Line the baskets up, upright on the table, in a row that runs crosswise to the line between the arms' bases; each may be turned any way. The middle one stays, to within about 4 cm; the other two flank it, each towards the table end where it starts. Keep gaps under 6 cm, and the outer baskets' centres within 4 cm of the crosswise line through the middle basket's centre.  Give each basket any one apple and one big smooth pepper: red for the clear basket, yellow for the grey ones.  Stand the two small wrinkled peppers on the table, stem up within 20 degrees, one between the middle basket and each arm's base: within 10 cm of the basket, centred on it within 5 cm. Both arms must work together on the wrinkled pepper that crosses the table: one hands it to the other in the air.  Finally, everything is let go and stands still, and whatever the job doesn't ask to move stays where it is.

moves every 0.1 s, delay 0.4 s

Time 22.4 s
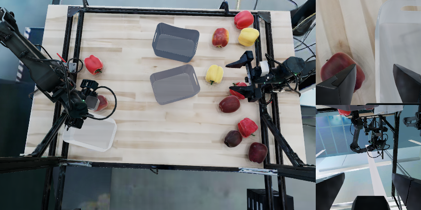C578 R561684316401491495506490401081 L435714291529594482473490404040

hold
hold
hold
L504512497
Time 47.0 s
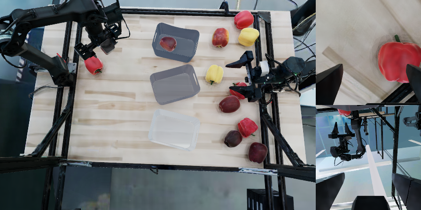C578 R561684316401491495506490401081 L440710354493599491427488433069

L491504496
L493506497
L493507497
L495505498500501500500
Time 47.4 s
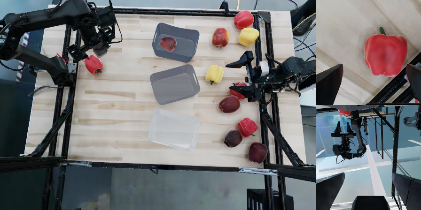C578 R561684316401491495506490401081 L433711351490599491424487436069

L496504498
L496504499
L496504499499501501500
L496503499
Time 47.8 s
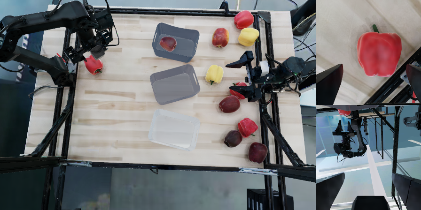C578 R561684316401491495506490401081 L430713350489599491424486437069

L496503498
L498502499
hold
hold
